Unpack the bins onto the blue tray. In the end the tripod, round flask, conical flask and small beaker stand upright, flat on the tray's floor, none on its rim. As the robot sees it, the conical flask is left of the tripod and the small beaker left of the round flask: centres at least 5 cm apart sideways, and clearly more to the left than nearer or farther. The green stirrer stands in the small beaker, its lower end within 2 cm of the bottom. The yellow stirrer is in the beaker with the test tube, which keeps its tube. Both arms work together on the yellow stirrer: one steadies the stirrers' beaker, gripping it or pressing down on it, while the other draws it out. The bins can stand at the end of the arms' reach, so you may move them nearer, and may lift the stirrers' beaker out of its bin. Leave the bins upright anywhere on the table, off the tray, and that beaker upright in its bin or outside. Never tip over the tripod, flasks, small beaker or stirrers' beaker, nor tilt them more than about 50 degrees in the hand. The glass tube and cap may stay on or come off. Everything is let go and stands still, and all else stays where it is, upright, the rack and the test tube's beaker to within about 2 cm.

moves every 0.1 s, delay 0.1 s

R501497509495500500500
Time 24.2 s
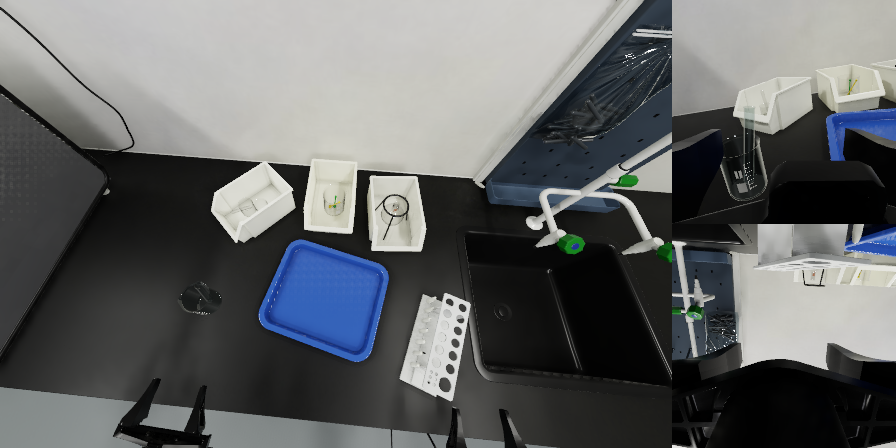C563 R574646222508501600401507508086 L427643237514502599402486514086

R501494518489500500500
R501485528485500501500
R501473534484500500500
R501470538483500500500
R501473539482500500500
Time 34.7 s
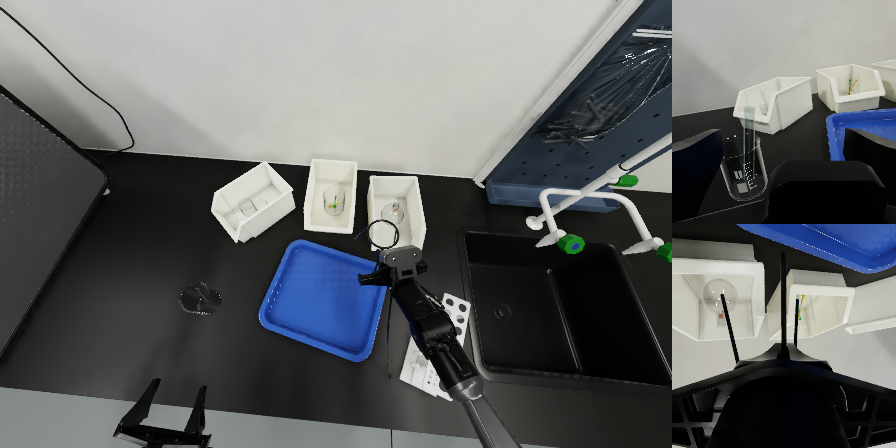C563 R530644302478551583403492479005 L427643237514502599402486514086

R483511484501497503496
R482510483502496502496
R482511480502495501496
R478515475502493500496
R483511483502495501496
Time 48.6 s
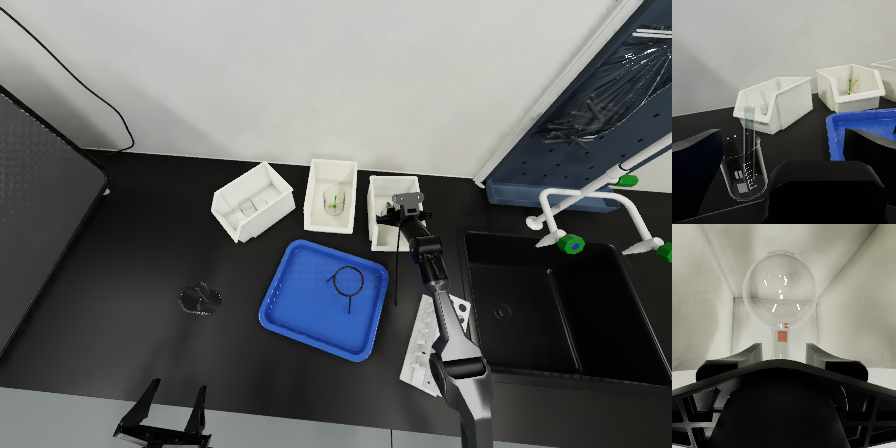C563 R552664352494551586400503491042 L427643237514502599402486514086

R501496500500500500488
R501497500500500500488
R501500500500500500488
R500501500500500500488
R500501500500500500488
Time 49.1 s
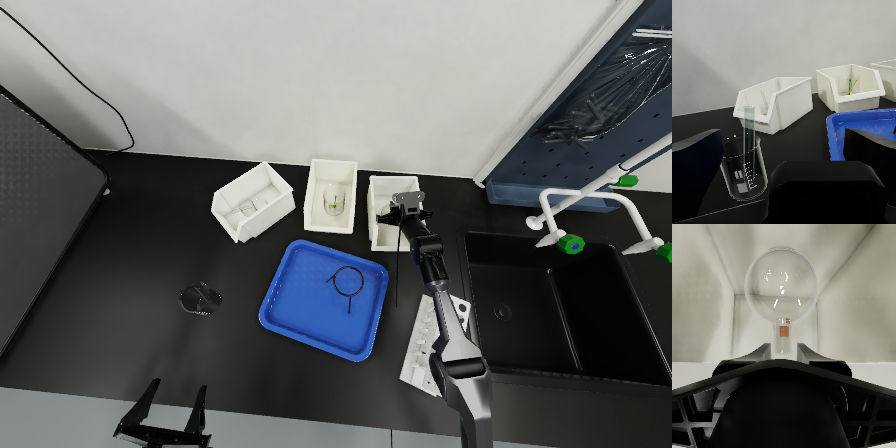C563 R552663352494551586400503491022 L427643237514502599402486514086

R501501500500500500488
R501501500500500500494
R500501500500500500494
R500501500500500500494
R500501500500500500504
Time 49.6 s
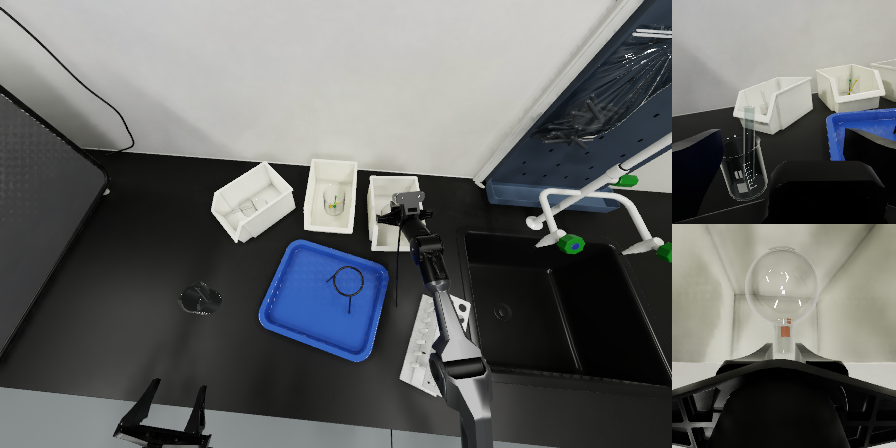C563 R552663352494551586400503491022 L427643237514502599402486514086

hold
hold
R500485494500499500490
R499469489
R498452478500496500490
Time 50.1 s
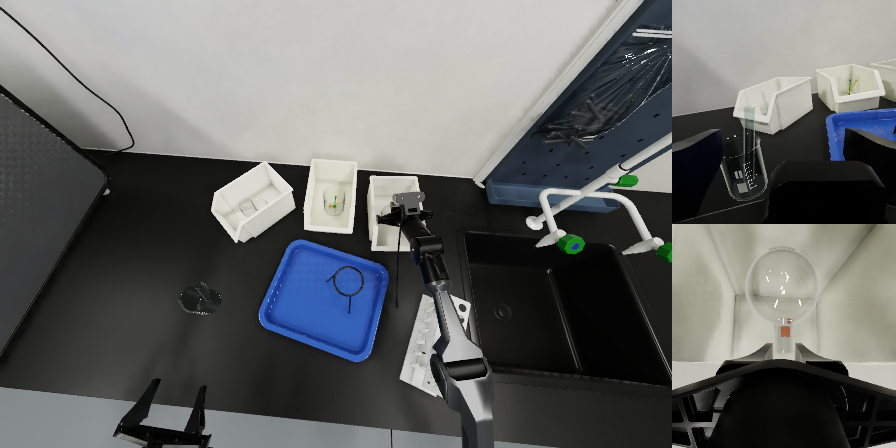C563 R552663351494553585401504491022 L427643237514502599402486514086

R498436470502495500490
R498428462504493500490
R499429457505493500490
R498445458505494500490
R495459462505495501490
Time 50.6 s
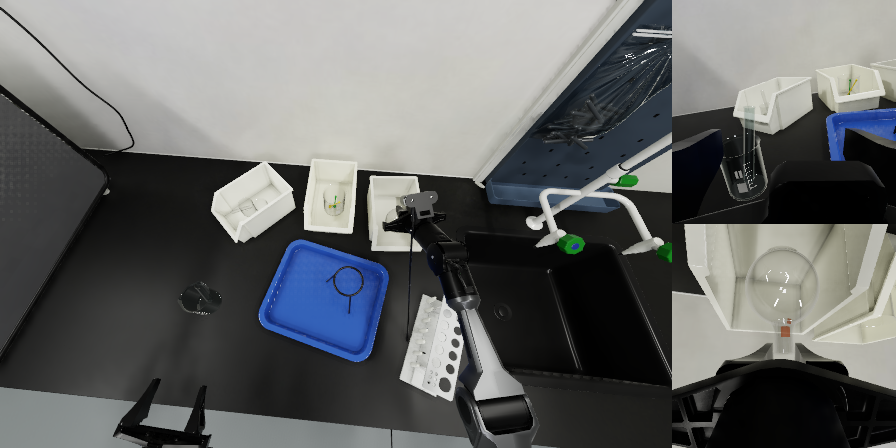C563 R551641334487554583402505481022 L427643237514502599402486514086

R493470465504495501490
R488477466503495501490
R483480465502495502490
R480481466502495502490
R478484466502495502490
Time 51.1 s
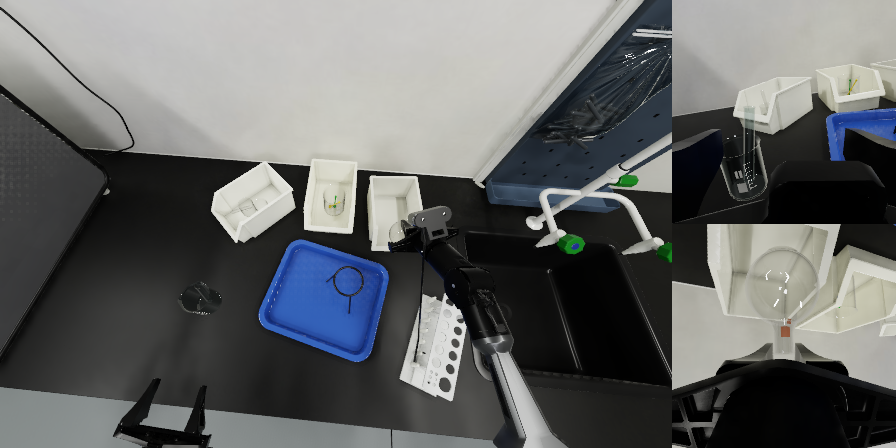C563 R548632318482554582403505475022 L427643237514502599402486514086

R477487466502495502490
R477490466501496502490
R477493466501496502490
R478494467501496502490
R479496468500496501490
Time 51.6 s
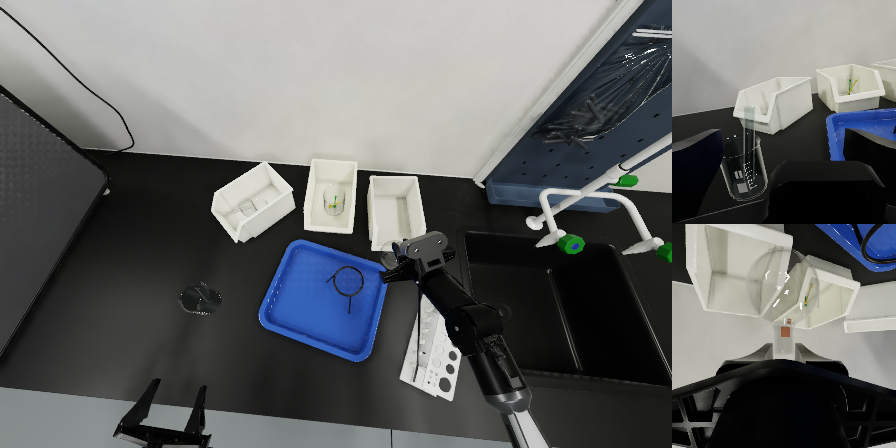C563 R539627300475552581405505468022 L427643237514502599402486514086

R479499468500496501490
R479502468499496501490
R479504468499496501490
R479508469499496501490
R478512470499496500490
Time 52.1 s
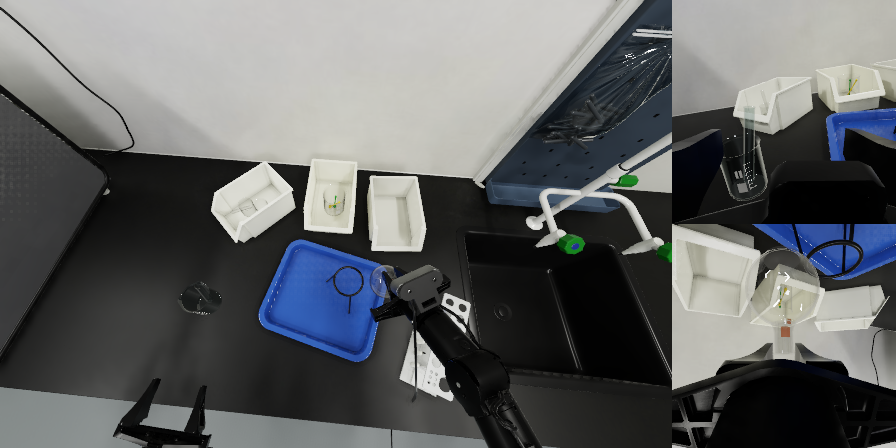C563 R532624282469552580408504462022 L427643237514502599402486514086

R478514471498496500490
R477521475498496500490
R476527478499495500490
R475532481499495500490
R476539487499496500490
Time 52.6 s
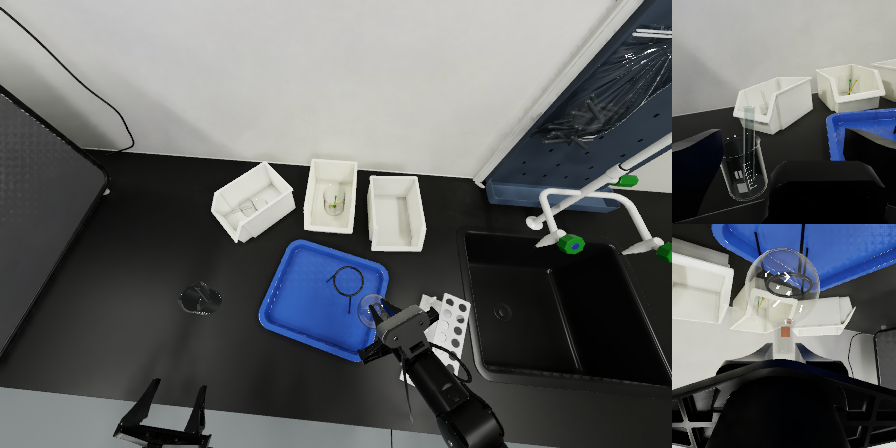C563 R524630267464552577411504455022 L427643237514502599402486514086

R478543492499496500490
R478545495500496500490
R484533500500497500490
R485535504500498500490
R486538507499498499490
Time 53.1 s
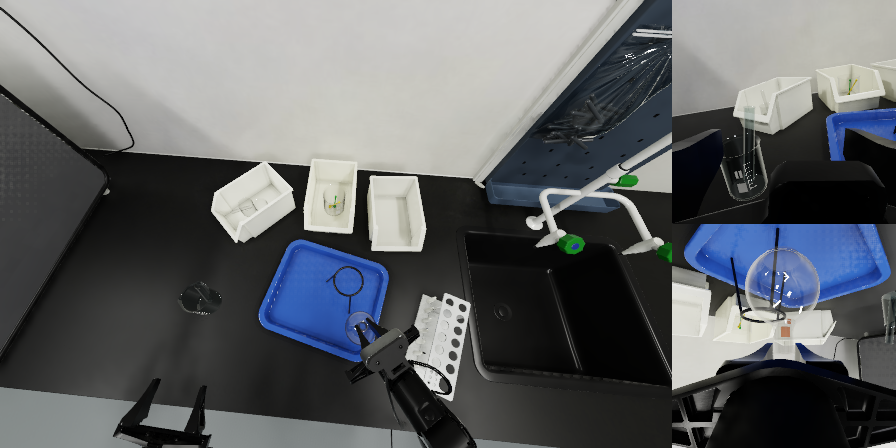C563 R519641261459550576413503452022 L427643237514502599402486514086

R486542507499497499490
R488540506498498498490
R489533506
R491529507499498499490
R493527507
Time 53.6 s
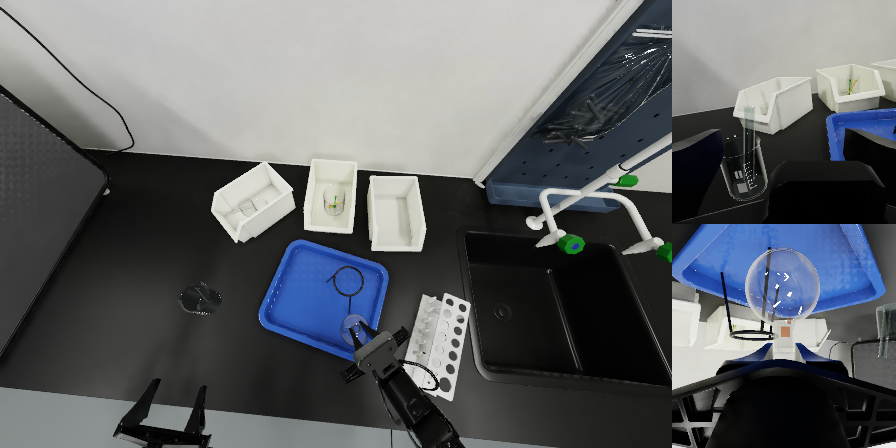C563 R516651261457550575414504449022 L427643237514502599402486514086

R494526507
R494524507
R494524507
R495524507
R495524506498500498490
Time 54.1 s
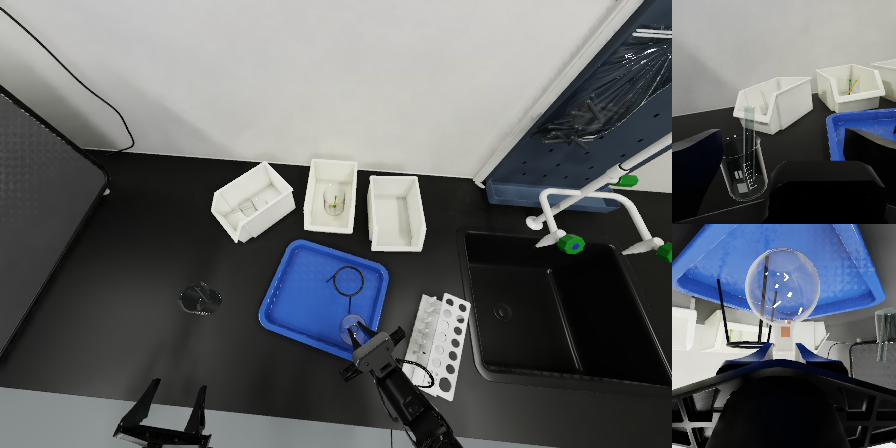C563 R515655261456549575415504448022 L427643237514502599402486514086

R495521506497500498490
R495518506
R496516506
R496515506
R496515506
R496515506
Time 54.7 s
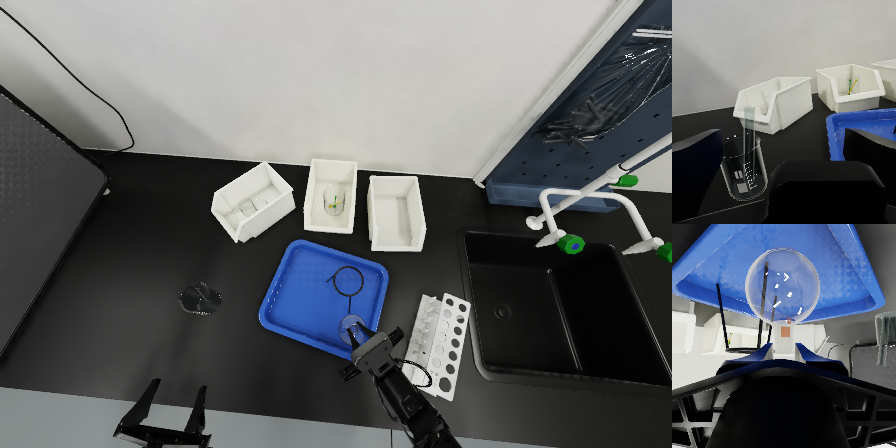C563 R515657261457550575415504448022 L427643237514502599402486514086

R496512506
R497505504
R498500503
R499498502
R499499501
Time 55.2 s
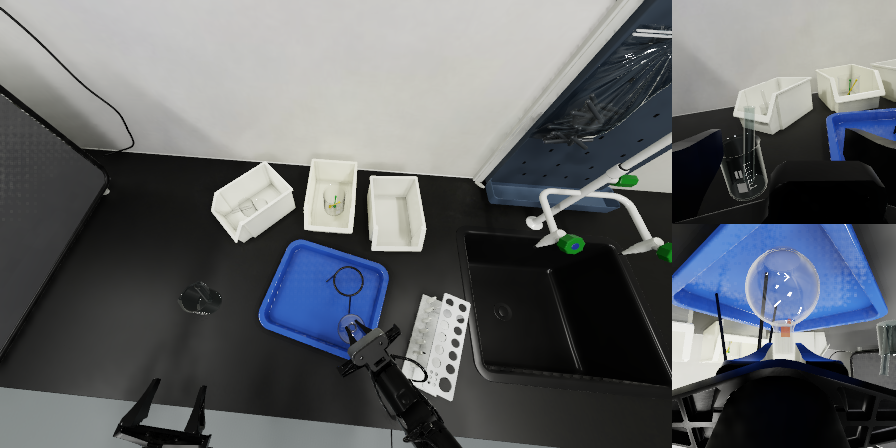C563 R514660263457552574414504448022 L427643237514502599402486514086

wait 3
R500503500
R500506500
R500509500
R500508499
R501510498
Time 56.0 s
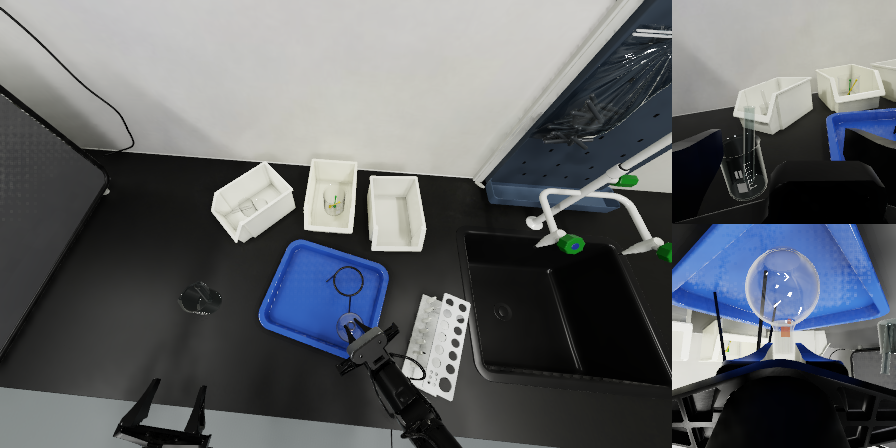C563 R514661263457551575414504448022 L427643237514502599402486514086

R501511497
R502509497
R502506497
R502504498
R502504498
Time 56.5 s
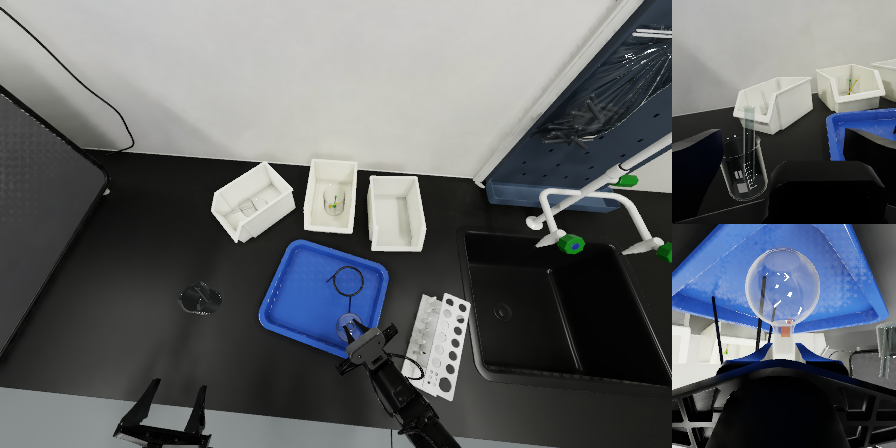C563 R514663263457551574415504448022 L427643237514502599402486514086

R502504498500500500518
R503504498500501500518
R502503498499501500512
R503506497
R503506497
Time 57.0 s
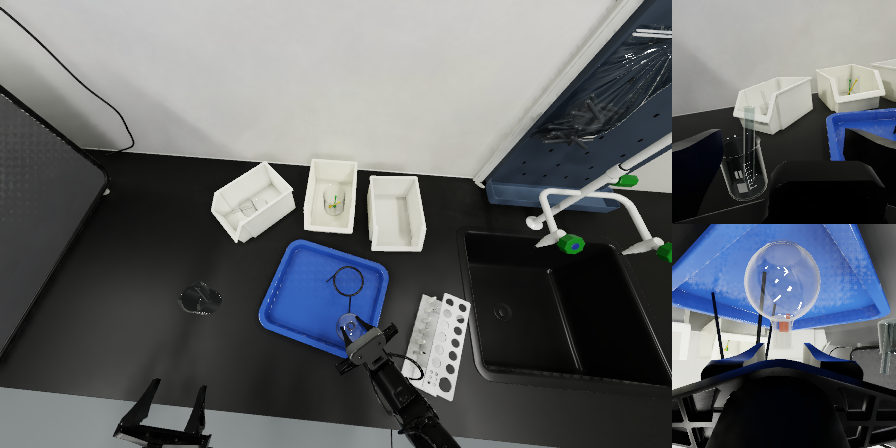C563 R514662263457549575414504448039 L427643237514502599402486514086

R502506497
R502504498
R501502499
hold
hold
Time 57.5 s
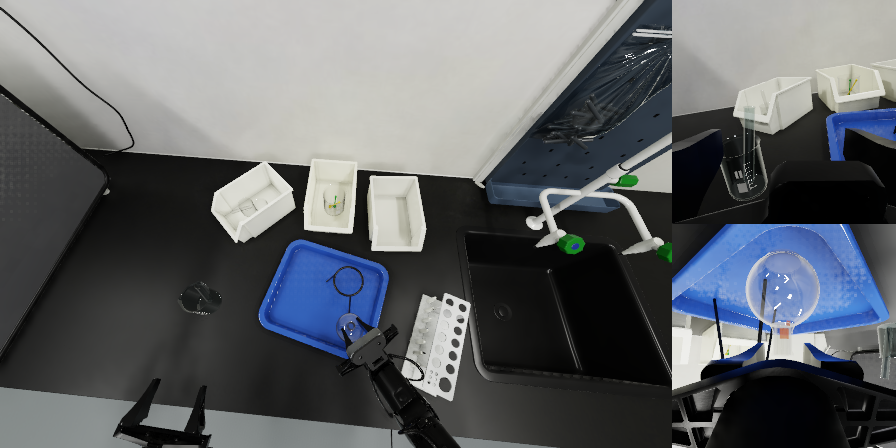C563 R514663263457551575414504448039 L427643237514502599402486514086

hold
hold
R503492496 L501497510494500501500
R506484491 L503493519489500501500
R515476486500501500500 L503485527486500502500
R522474483500503501500 L503472530488500501500
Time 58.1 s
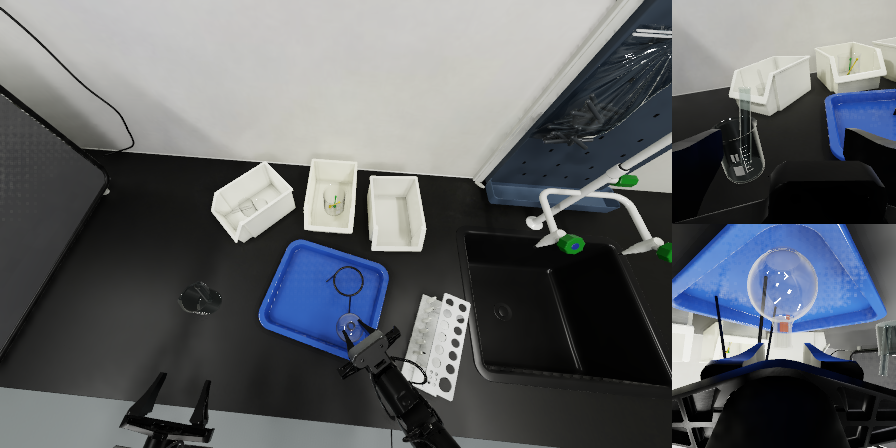C563 R516659260457551575414503449039 L427646242514518597402486516086

R524478484500503500500 L503471528490500501500
R528482484501504500500 L503474527490500501500
R532484484501505500500 L503478526489501501500
R535485484501506500500 L503478527488501501500
R524491490501504499500 L503480519493501500500
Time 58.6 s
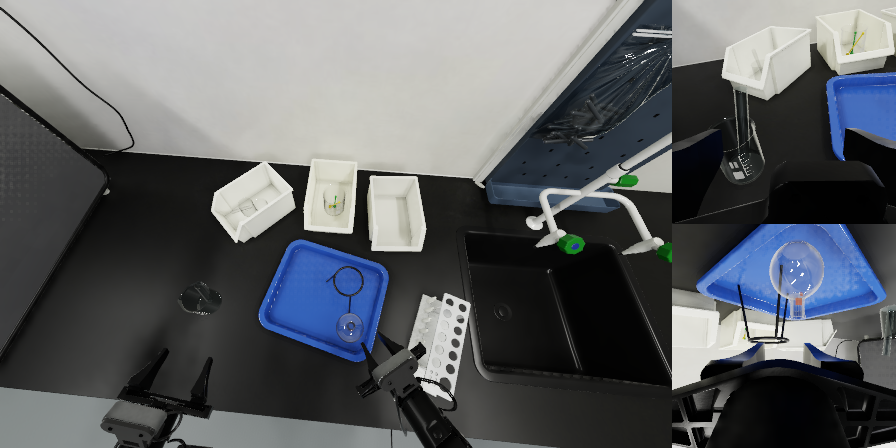C563 R528649253461548579411502454039 L428641253513537592403487519086

R525493490501505499500 L502481525496503500500
R529492487501506499500 L501481533498504500500
R535490484501508500500 L502477541499506501500
R525495490500505499500 L503478530501505500500
R525496490500506499500 L504479531501505499495
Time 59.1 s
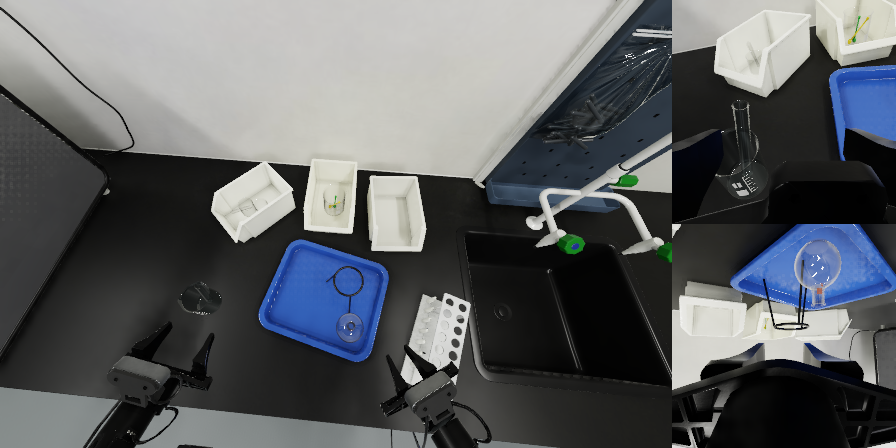C563 R539642247467544583407502462039 L428640265515546588404486523086

R529494488500507499500 L504481534500507499495
R534492484501509499500 L504479541501508499500
R524497489499506499500 L506480529502507499500
R522499491499506499500 L507479529502508498486
R525498491499506499500 L507478533501509498486
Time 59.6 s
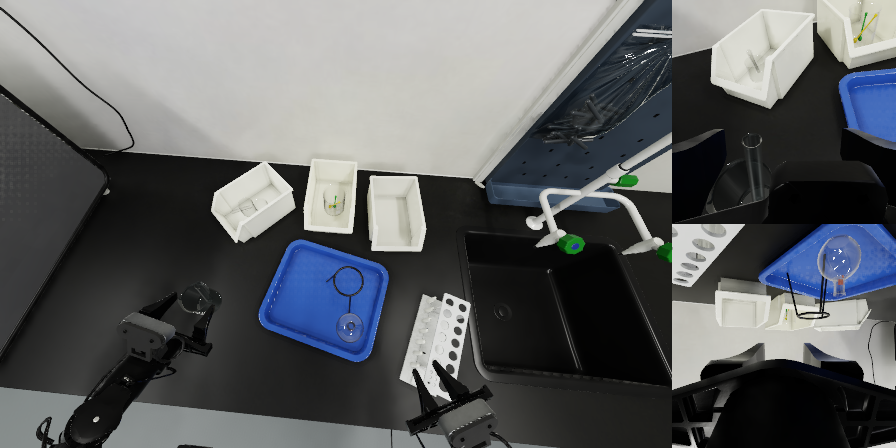C563 R550637240475541588404503472039 L426639279518549585405485528075

R529496489500508500500 L507476539500510498493
R519499493499505499500 L509477526501509497500
R508504499498502499500 L509477525502509497485
R502507503497500499500 L509477529502511498485
R500508504496500499500 L509474537501512498492
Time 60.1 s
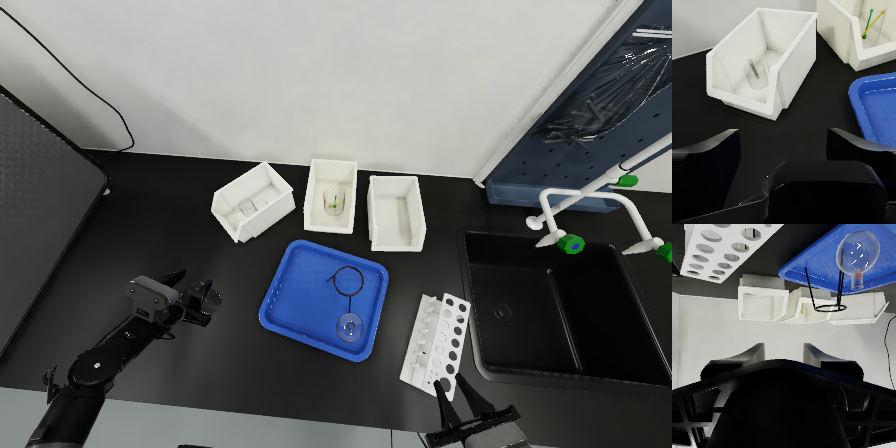C563 R557634236481538591403503478039 L424640294523554581408484536054

R500508505496500500500 L510474524502510497500
R499508505496500500500 L510474523502510497484
R500505504 L509474527502511497485
R500504503 L508473534502513498493
R500502503 L509471521503511497500
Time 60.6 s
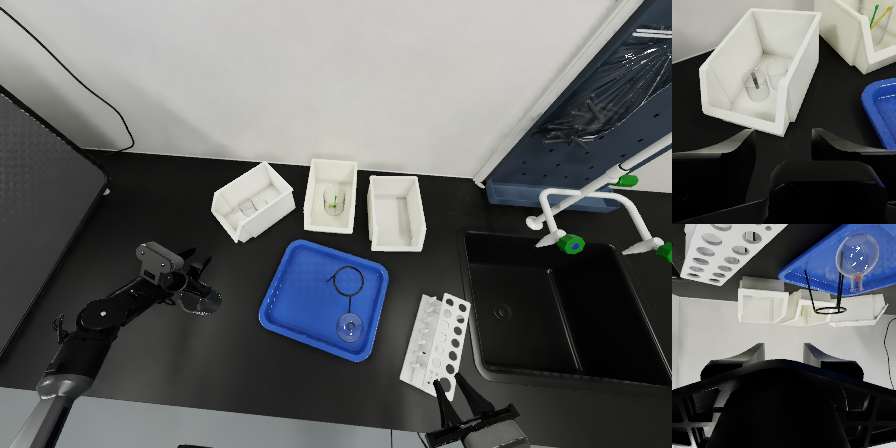C563 R557635237481540590403503478039 L422643310529558576412486545039

L508472519503511497495
L507472523504513498495
R500498500 L506472530504514498500
L503477529504515498500
L502478525504515498500
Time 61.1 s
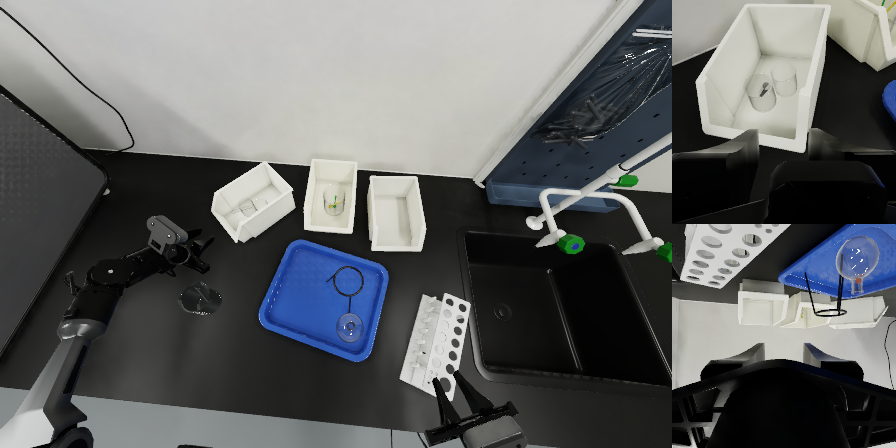C563 R557636237481540589403503478039 L419649324537561570417487555035

L502476520505515498500
L506469512506513497500
L507465506506512497500
L508461503507511497500
L509459501507511497500
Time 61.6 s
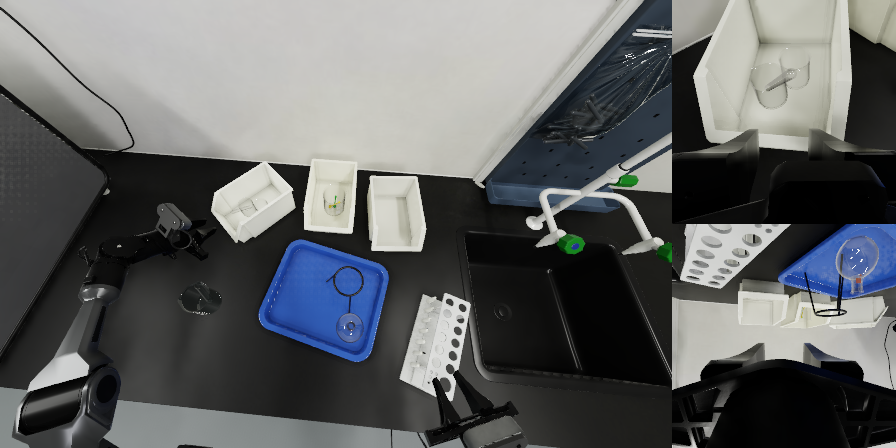C563 R557636237481540589403503478039 L414659333543563564424488563035

L510457499507510497500
L511454497507509497500
L512452496508509497500
L512450496508509496500
L512449496508509496500
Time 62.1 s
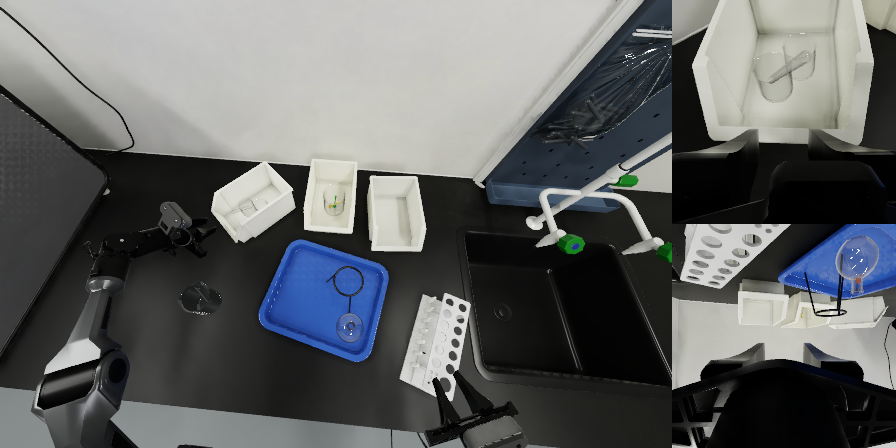C563 R557636237481540589403503478039 L412663336546564562427488567035

L512449496508508496500
L514447495508508496500
L516444493508507496500
L517442492508507496500
L516441492508506496500
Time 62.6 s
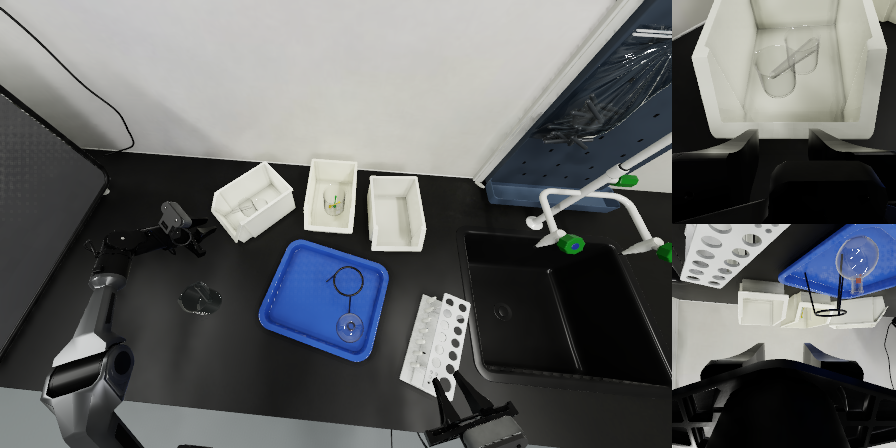C563 R557636237481540589403503478039 L411666337547564560428488568035

L517441492508506496500
L516442492508506496500
L515447492507506497500
L512457493506504498500
L507473495504503498500
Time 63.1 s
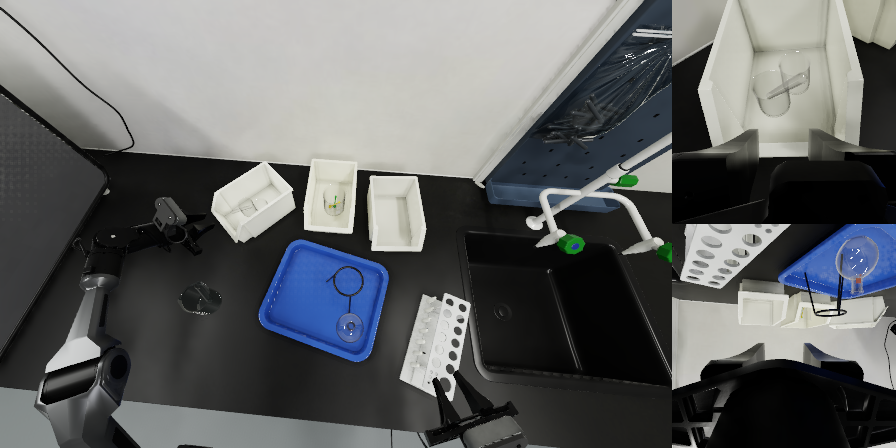C563 R557636237481540589403503478039 L414654336551560562431486571035

L504487497
L501497499
L499501500
hold
hold
